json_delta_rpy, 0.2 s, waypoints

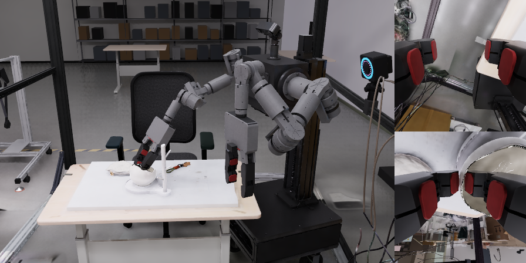R 675 -144 60, 57 8 -82, -14 99 0, 18. L 385 435 204, 0 1 -100, 0 -100 -1, 106. Camera 989 1614 912, -32 -88 -34, -94 34 0

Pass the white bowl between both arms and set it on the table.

{"right": {"position": {"x": -0.2, "y": 1.6, "z": 0.5}, "rotation": {"roll": 0.1, "pitch": 0.0, "yaw": 0.2}, "grip": 0.00}}
